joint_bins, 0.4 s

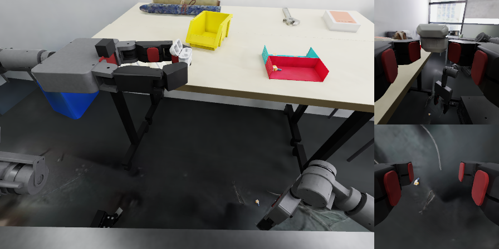R joints 115 -69 38 96 32 -95 8, 382 -363 140, 0 0 -100, -68 74 0, 106. L joints -135 -81 99 -100 -99 82 34, 494 9 841, -6 -100 -1, -100 6 0, 36. Torso joints 99. Base. Camera 138 0 1041, 67 2 -74, 2 -100 -1

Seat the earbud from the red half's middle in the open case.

158 104 134 55 132 149 142 255 128 128 128 128 128 128 128 63 128 128 128 128
